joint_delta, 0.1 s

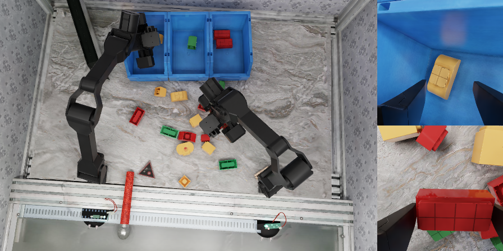R joints 41 90 65 -61 -2 -90, 211 -115 87, 2 7 -100, 76 65 6, 62. L joints -14 118 88 -25 12 65, 501 150 82, 50 -34 -80, -87 -22 -45, 44. Camera -53 -26 1223, 20 1 -98, 6 -100 0

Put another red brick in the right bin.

R387519570521446523459 L487414396516503505501
